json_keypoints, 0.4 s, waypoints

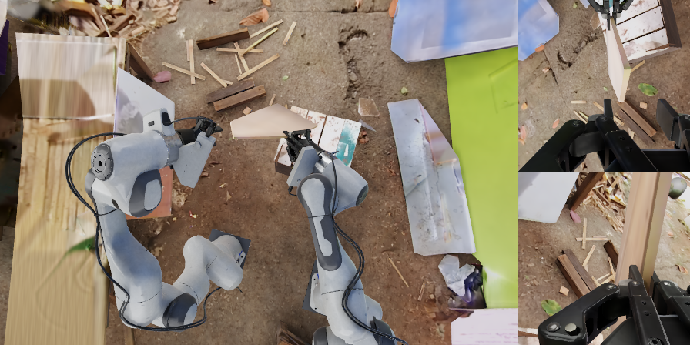R 522 123 700, 43 78 -46, 82 -12 56, 9. L 416 304 929, 43 -36 -82, -82 22 -53, 46. Camera 287 88 1794, 7 8 -99, 28 -96 -6
{"right": {"points": [470.3, 29.7, 755.0, 509.7, 124.7, 691.4, 533.8, 121.2, 708.0]}, "left": {"points": [363.8, 347.6, 1028.4, 389.1, 311.5, 912.0, 442.9, 296.8, 946.9]}}

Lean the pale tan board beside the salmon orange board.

{"right": {"points": [467.9, 52.9, 747.3, 514.6, 150.8, 694.8, 530.8, 147.1, 706.3]}, "left": {"points": [363.9, 347.7, 1029.2, 389.5, 311.8, 913.0, 442.6, 297.2, 947.3]}}
